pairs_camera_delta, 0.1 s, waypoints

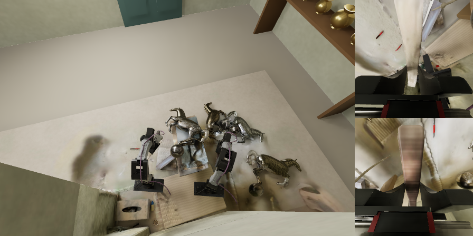R 368 300 1489, 11 31 94, 92 32 -22, 42. L -210 272 1387, 7 41 91, 83 48 -28, 32. Camera 1672, 0 -47 -88

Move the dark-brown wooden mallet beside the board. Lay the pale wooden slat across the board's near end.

R: position x=+10 y=+6 z=+68 rotation rx=+4.6 ry=-9.3 rz=-13.6 grip=-42 | L: position x=+69 y=-14 z=-66 rotation rx=+2.1 ry=+3.7 rz=+6.0 grip=-32
